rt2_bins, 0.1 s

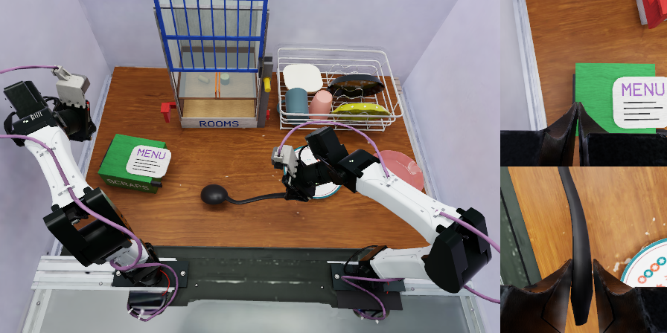R 201 -68 128, 6 67 -74, 97 -22 -11, 22. L 337 464 216, 76 -13 -64, -17 -99 0, 0. Camera -168 68 934, 49 -3 -87, 1 -100 5

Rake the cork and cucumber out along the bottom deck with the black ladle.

0 127 135 135 124 121 112 255 128 128 128 128 128 128 255
